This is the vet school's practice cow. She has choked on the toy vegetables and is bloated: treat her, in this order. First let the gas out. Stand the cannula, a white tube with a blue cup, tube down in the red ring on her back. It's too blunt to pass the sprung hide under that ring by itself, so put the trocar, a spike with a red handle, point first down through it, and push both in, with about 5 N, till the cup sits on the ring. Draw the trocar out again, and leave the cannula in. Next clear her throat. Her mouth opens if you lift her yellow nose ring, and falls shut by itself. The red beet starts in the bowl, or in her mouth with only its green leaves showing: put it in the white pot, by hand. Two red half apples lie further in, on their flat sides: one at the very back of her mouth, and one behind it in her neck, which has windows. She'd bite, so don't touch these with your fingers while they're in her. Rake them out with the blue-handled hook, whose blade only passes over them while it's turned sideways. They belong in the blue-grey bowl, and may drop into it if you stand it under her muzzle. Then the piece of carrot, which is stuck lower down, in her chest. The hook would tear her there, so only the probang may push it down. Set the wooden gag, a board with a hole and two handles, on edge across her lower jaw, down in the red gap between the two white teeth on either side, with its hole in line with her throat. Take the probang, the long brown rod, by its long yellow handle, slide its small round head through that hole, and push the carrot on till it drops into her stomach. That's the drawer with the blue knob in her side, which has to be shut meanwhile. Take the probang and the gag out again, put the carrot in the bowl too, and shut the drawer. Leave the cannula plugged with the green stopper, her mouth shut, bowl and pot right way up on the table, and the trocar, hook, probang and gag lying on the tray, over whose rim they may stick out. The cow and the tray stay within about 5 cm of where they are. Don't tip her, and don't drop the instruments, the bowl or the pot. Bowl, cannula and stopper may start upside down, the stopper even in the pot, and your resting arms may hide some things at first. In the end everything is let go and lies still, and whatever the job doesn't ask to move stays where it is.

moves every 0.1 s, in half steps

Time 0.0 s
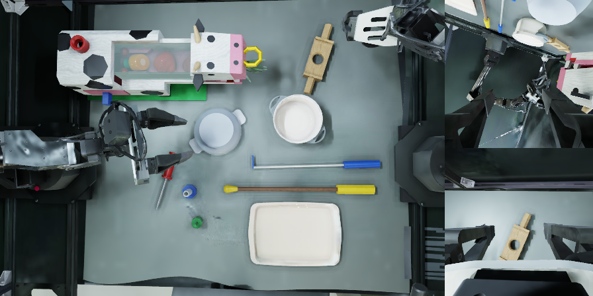C587 R557671317473583549404476489062 L473664258595527514478530593062

L498516485502500499489
L496532468505498497489
L490546450506496500494
L485552443508492500500
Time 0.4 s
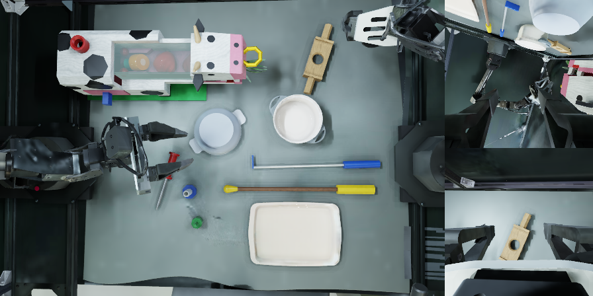C587 R557671317473583549404476489062 L472669251595526516477527594052

L482550450508490502500
L478546449510486502500
L472544446512484503500
L470544439513484505500
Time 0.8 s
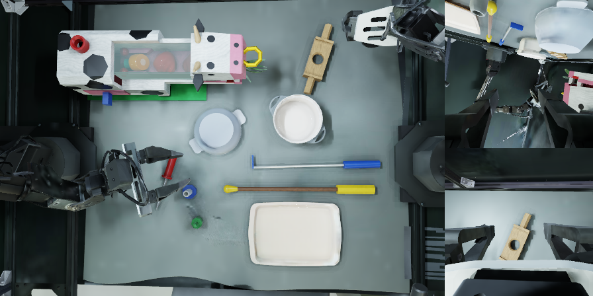C587 R557671317473583549404476489062 L468678241593527524470520593052

L467540440513482505500
L467534442514480503500
L467532442514482503500
L467532442516482504500
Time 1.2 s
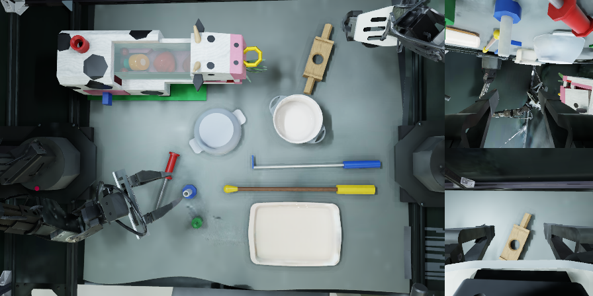C587 R557671317473583549404476489062 L462685231589528535460510591052

L469530449514482503500
L474526456510486502500
L485526469508488502500
L493526478506490500500
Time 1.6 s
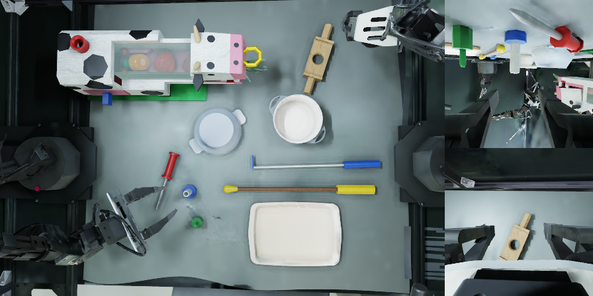C587 R557671317473583549404476489062 L458691224585527544453503588052

L498524485506492500500
L500514490
L507508496
L510506500
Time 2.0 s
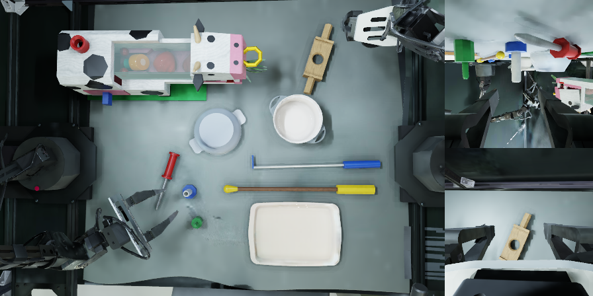C587 R557671317473583549404476489062 L458694223584526547451500587052

L514508503
L515508506
L515508506
L515508506
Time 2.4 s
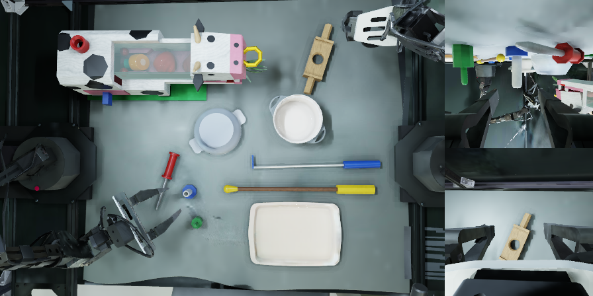C587 R557671317473583549404476489062 L459696223584526547452500587052

L511504505
L508500502
L506498501
L506496501
L504496501
L504498501
L504498501
L504496501
L504496501
L504496501
L504496501
L504496501
L504496501
L504496501
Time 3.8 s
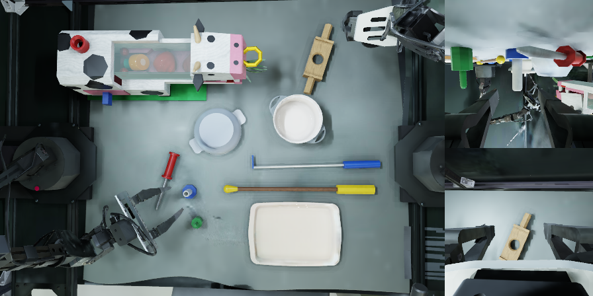C587 R557671317473583549404476489062 L460697224584526547451501587052

L504496501
L502496500
hold
hold
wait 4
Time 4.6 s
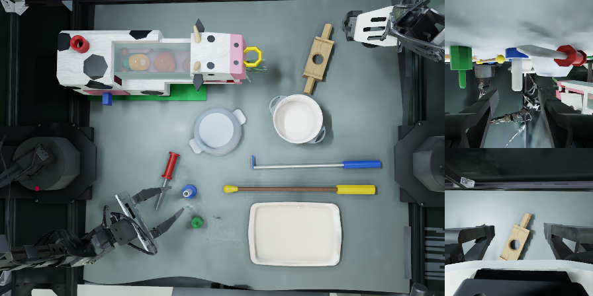C587 R557671317473583549404476489062 L460697224584526547451501587052

hold
hold
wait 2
L511512505
L522520512502498500500
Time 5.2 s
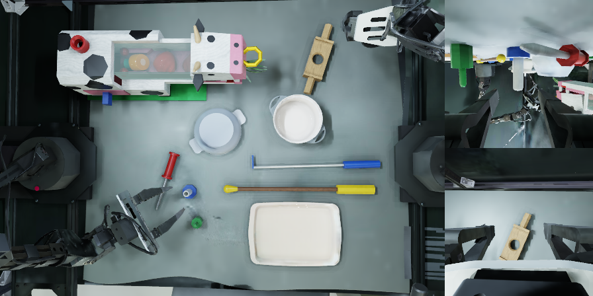C587 R557671317473583549404476489062 L462697224584526547451502587052

L521522514
L518522511
L517520506
L515520508
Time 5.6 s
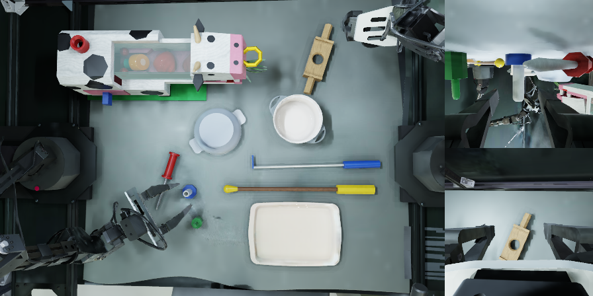C587 R557671317473583549404476489062 L465700226584526548450502587052

L513518507
L511518507
L511518507
L510518509
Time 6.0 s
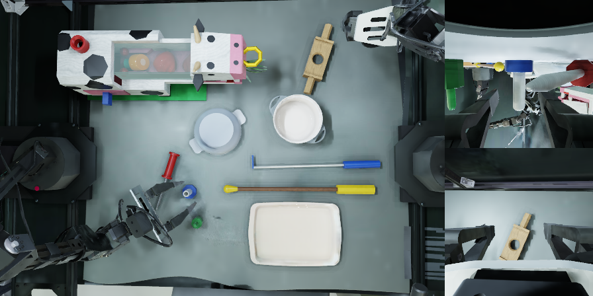C587 R557671317473583549404476489062 L467702227584526548450502587052

L507514506
L501510504503500503460
L498508501503502503460
L498506501502502500462
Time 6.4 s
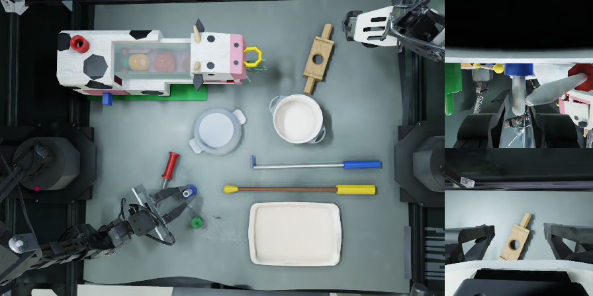C587 R557671317473583549404476489062 L468702227584526548450501587016

L498506501502500500482
L495508503503500503487
L495508503503500503487
L495508503501500502488
L496508501
L495508503
L495508503
L495506503
L495506503
L495506503
L495508503
L495508503
L495508503
L495506503
L498480501
L498454500
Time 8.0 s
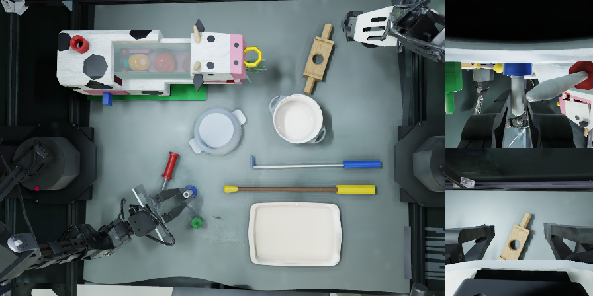C587 R557671317473583549404476489062 L468701227584526548451501587013

L499430496495496497490
L500424494489494495490
L498438491479488493490
L500450484471484491490
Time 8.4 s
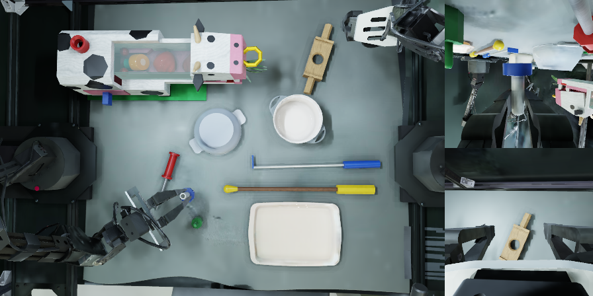C587 R557671317473583549404476489062 L468690227582528551445509583013

L501462478466480489490
L499470477463478491490
L500478475463478491490
L500482473461478490490
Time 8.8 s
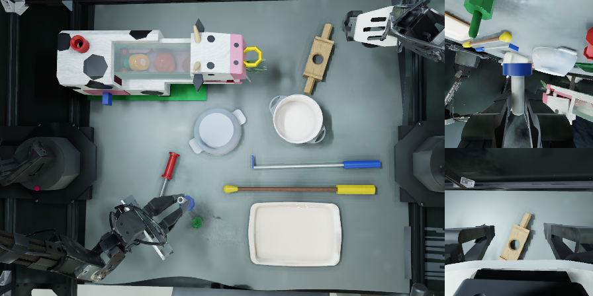C587 R557671317473583549404476489062 L468686225576535555435528571013

L500486473462478488490
L500488473462478488490
L501490471462478488490
L501490469462478488490
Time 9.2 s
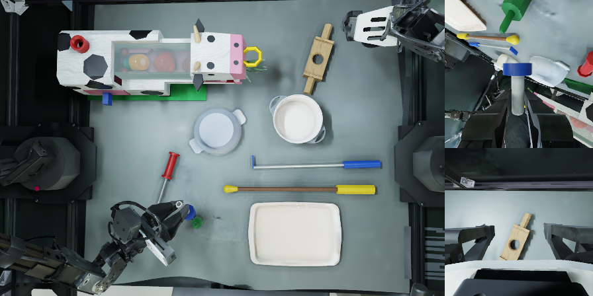C587 R557671317473583549404476489062 L467685222569543558428546552013

L501490471462478488490
L502492474464478489490
L502492474463476491490
L503494472461476490490
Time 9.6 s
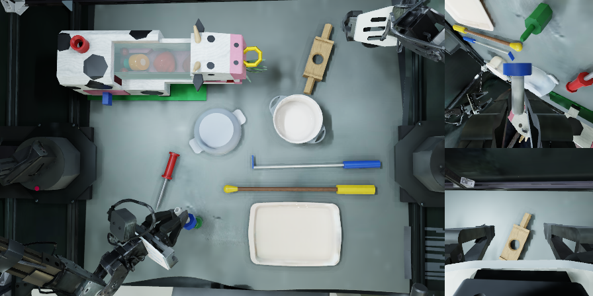C587 R557671317473583549404476489062 L467685218563553557425559529013

L503494472462476488490
L503494472462476488490
L505494472464476489490
L505494472463476491490
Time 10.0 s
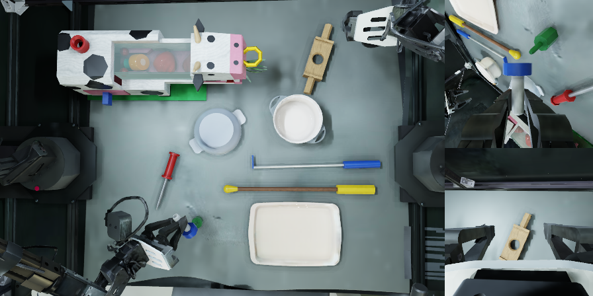C587 R557671317473583549404476489062 L466685214557562554426567503013

L505494470461474490490
L505494470461474490490
L505496470461476490490
L505494470462476488490
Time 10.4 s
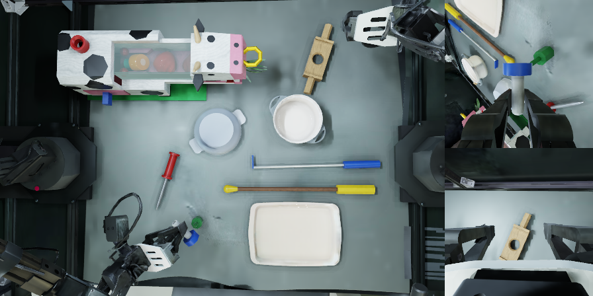C587 R557671317473583549404476489062 L466686210552570549430568476013

L506496468463476491490
L506494468463474491490
L506494468461474490490
L506494467461474490490
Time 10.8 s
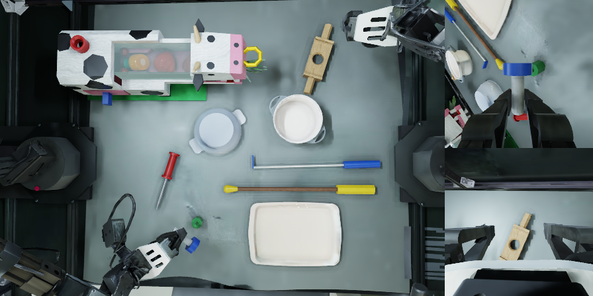C587 R557671317473583549404476489062 L466687206547578541440563451013

L507494465461474490490
L509494465463474491490
L509496465463476491490
L509494465461474490490
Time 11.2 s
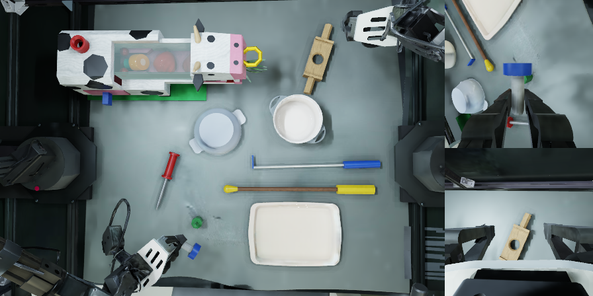C587 R557671317473583549404476489062 L465689201544584532452552429013

L508496467461474490490
L506498467463474491490
L506500467463474493490
L504504468465474493490
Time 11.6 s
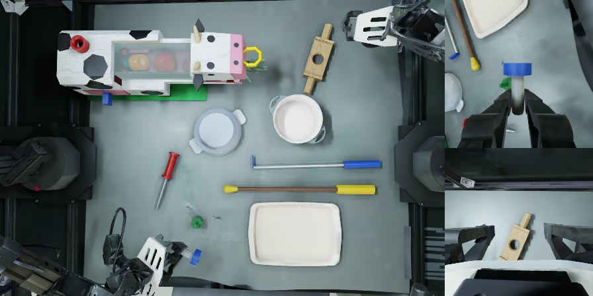C587 R557671317473583549404476489062 L466690196543588521467537413013

L503506470465474493490
L503512472464472495490
L503520472464472495490
L503526472464472495490
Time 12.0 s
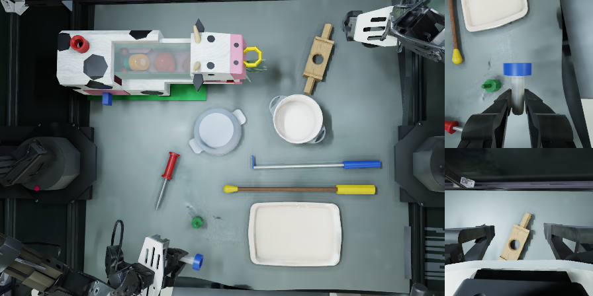C587 R557671317473583549404476489062 L466692192544590509485517403013

L500536475467476498490
L499544477471478499490
L500552484480484499490
L499556489485490500490
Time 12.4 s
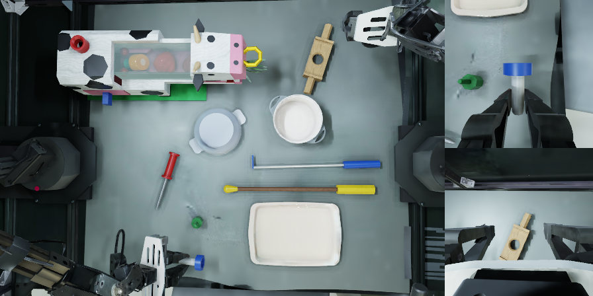C587 R557671317473583549404476489062 L466699188544590500498501400013

L498548493492496500490
L499540496
L500536498
L498532500
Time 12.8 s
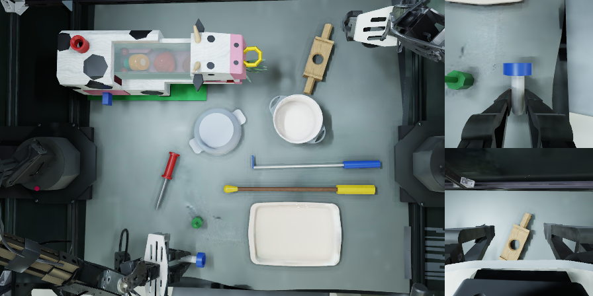C587 R557671317473583549404476489062 L466706188544590499500499400013

L498526501
L498518500
L498516500
L498518500
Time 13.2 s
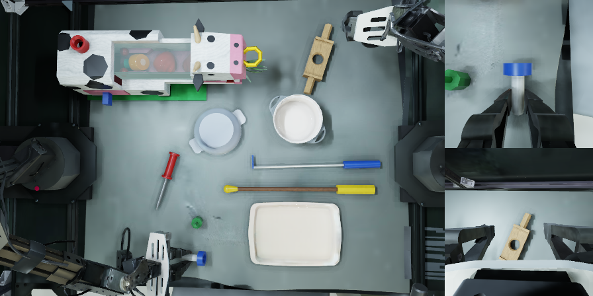C587 R557671317473583549404476489062 L466709188544590499499499400013

L498520500
L498516501
L498510501501500502524
L498504500500500502524
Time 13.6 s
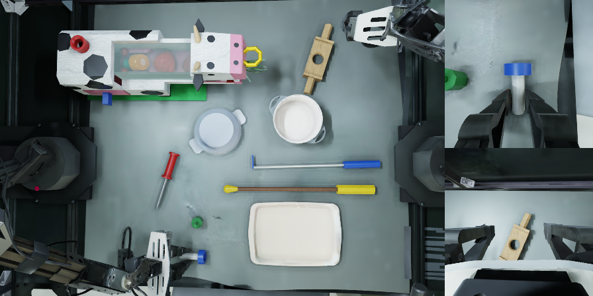C587 R557671317473583549404476489062 L466711188544590499499499400025

L498504500500500502519
hold
hold
hold
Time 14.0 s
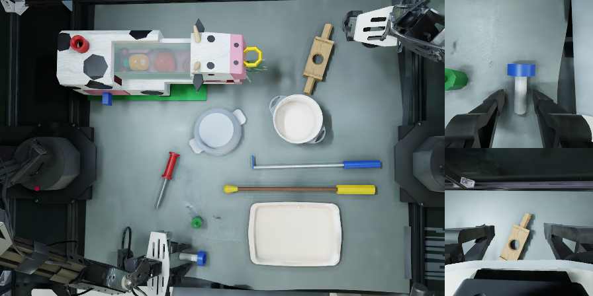C587 R557671317473583549404476489062 L466711188544590499499499400036

hold
L500500500
L500498498498498500500
hold
hold
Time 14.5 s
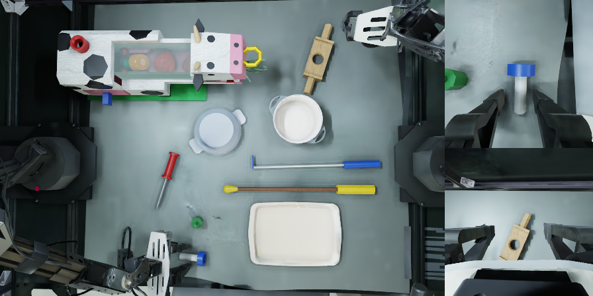C587 R557671317473583549404476489062 L466711188544590499499499400036

hold
hold
hold
hold
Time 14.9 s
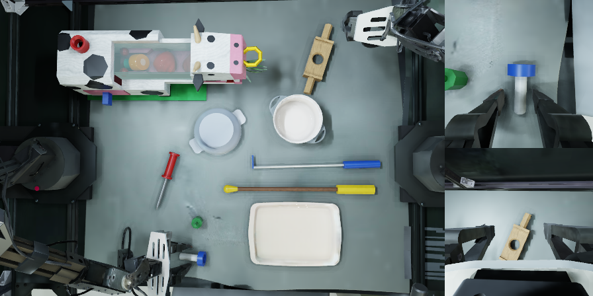C587 R557671317473583549404476489062 L466711188544590498499499400036

L493476496
L486452497
L485432494500502500526
L487424493498502500526
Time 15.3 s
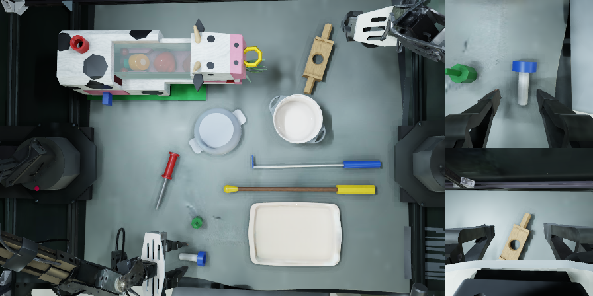C587 R557671317473583549404476489062 L464704189543590500501500400054

L504436493500502508514
L522450495502500517500
L536458497500498525500
L543466500499496531500
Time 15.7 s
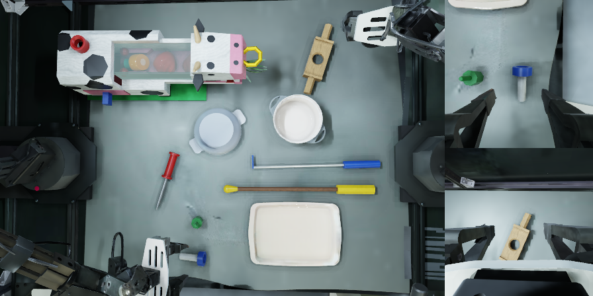C587 R557671317473583549404476489062 L466696188533595501499502400061

L539480501497498528500
L535490499496498524500
L523506498499500514500
L513514497499500506500
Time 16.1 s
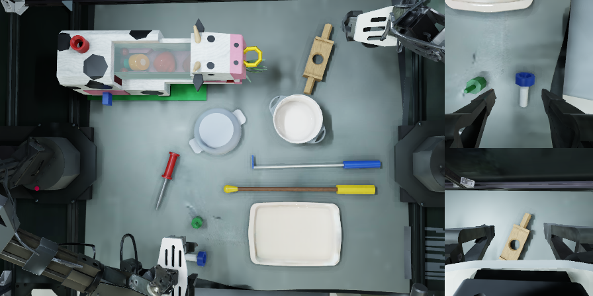C587 R557671317473583549404476489062 L471696189520598501500501400061

L507516496
L507514496
L504516499500502502500
L501516502
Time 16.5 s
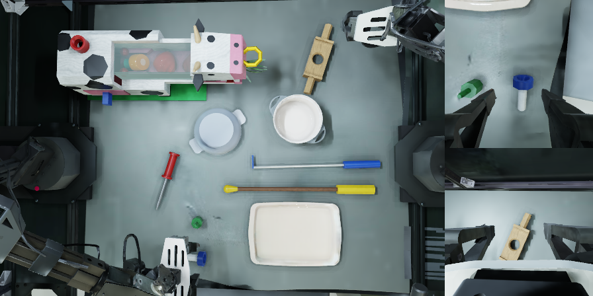C587 R557671317473583549404476489062 L472699189520598500500500400061

L504510501
L506500500
L504496499
L507494498
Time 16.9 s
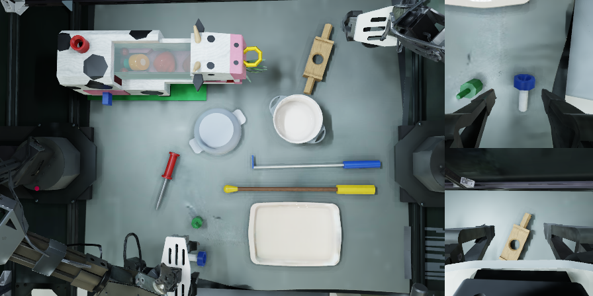C587 R557671317473583549404476489062 L471700189519598501500501400061

L507494498
L509494496
L509494496
L509494496
L507496498
L507494498
L505496497
L505496497
L505496497
L505496497
L505496497
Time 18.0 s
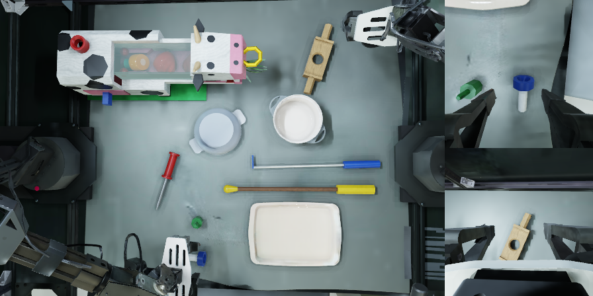C587 R557671317473583549404476489062 L472699189519598501499501400061

L504498499
hold
hold
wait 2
L502514490500506498500
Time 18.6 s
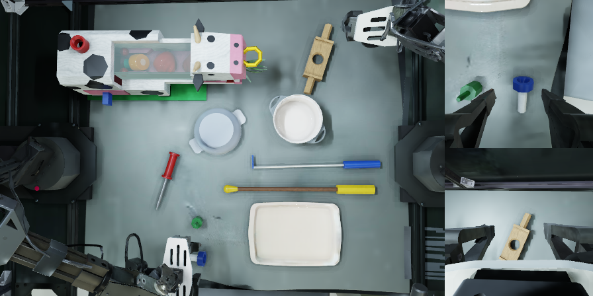C587 R557671317473583549404476489062 L473699188519598500499501400061

L502532482500512500500
L502528484500510500500
L500526492
L499526498
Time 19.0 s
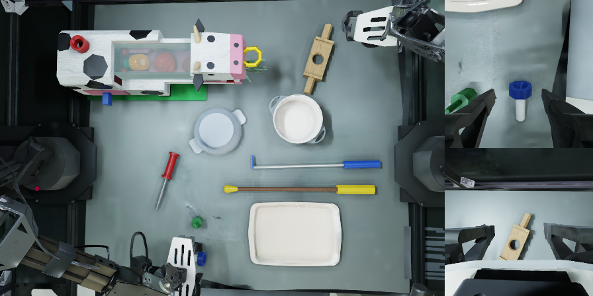C587 R557671317473583549404476489062 L474704187520598499495500400061

L498530500
L493530504
L490530508
L492528508
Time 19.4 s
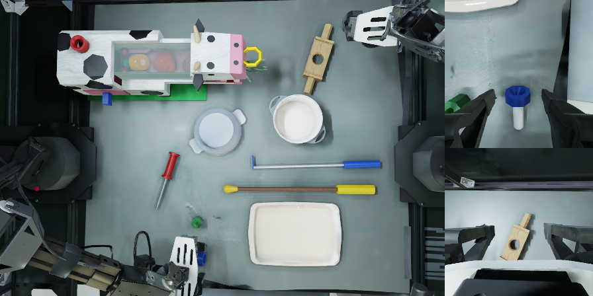C587 R557671317473583549404476489062 L475707186520598498495499400061

L492526506
L490524508
L490516508503500503460
L490512508503500503460
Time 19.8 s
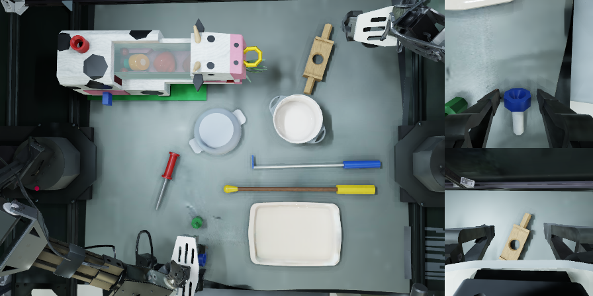C587 R557671317473583549404476489062 L475709186520598499494500400041

L490510508503500503460
L490508506503500503468
L490508506503500503468
L490510508503500503468
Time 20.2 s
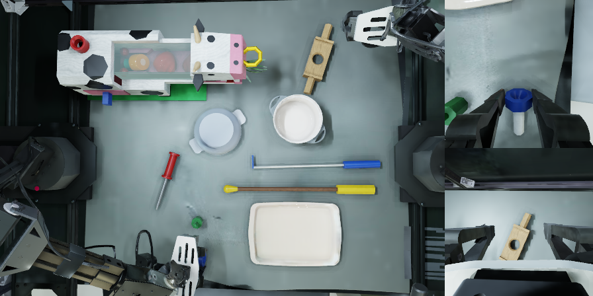C587 R557671317473583549404476489062 L475709186520598499494500400034

L492508506501500502490
L495504503
L496504501
L495504503
L497504503
L496504501
L496504501
L495504503
L495504503
L495504503
L495504503
L495504503
L495504503
L495504503
L496504501
L496504501
L495504503
L495504503
L497504503
L496504501
L495504503
L496504501
L495504503
L495504503
L496504501
L496504501
L495504503
L498474501500498500490
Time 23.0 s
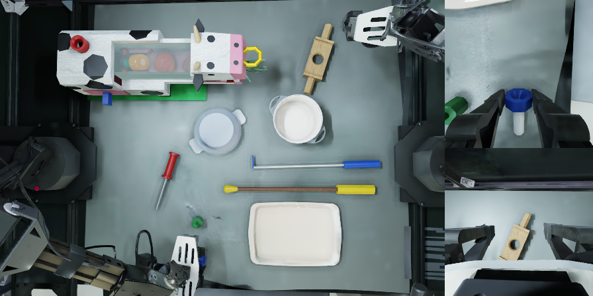C587 R557671317473583549404476489062 L475709187520598499494500400033

L500444498498498500490
L500420508498500493490
L504404517497500487490
L508406543498500475490
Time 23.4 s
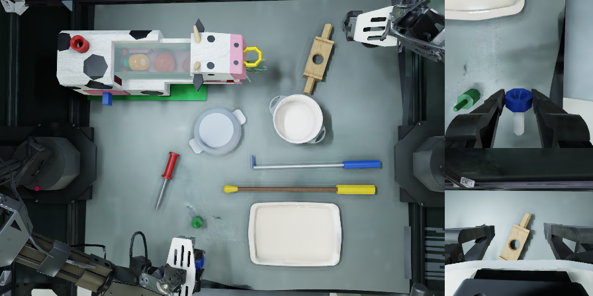C587 R557671317473583549404476489062 L475698188523597499494500400033

L506414565499502465490
L505432578498502458490
L504448581498502458490
L500470560499500471490
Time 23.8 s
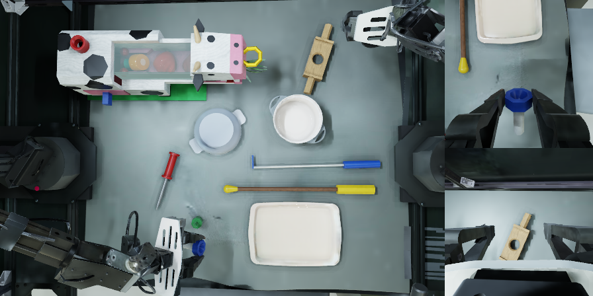C587 R557671317473583549404476489062 L476686200544590497494500400033

L499474562499502471490
L498476567498502467490
L498478557499502473490
L497478561499504473490
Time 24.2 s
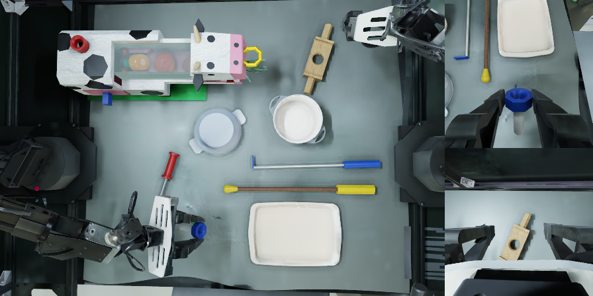C587 R557671317473583549404476489062 L477682211560580496493500400034

L494478566498506468490
L495482561497504472490
L492482564498504475490
L487480567497506472490
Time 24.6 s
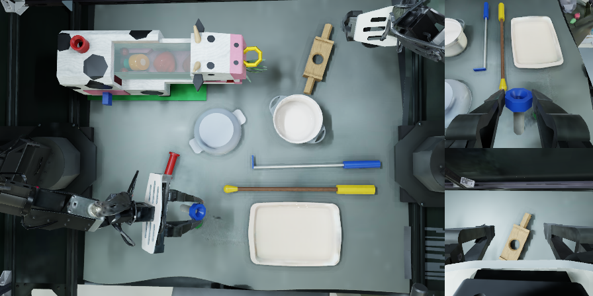C587 R557671317473583549404476489062 L477677222573568493492499400034

L488480565496506474490
L486478565498506475490
L482476565496506476490
L479472569496506474490
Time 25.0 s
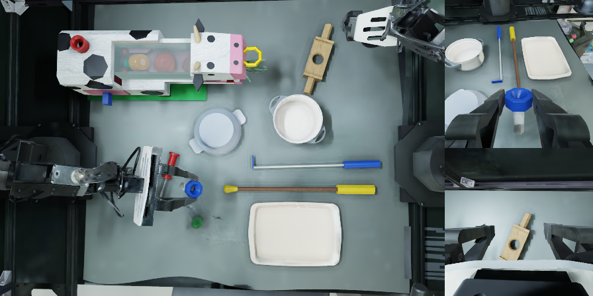C587 R557671317473583549404476489062 L476670234583554490489498401034

L483488545498504485490
L478478556496506484490
L468462570493510480490
L457440599494508476490
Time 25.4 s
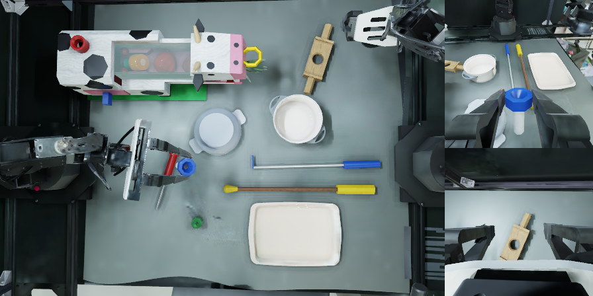C587 R557671317473583549404476489062 L472662247590541486486497401034

L450434601495506478490
L443436587496508483490
L440432584495508486490
L436428585493508486490
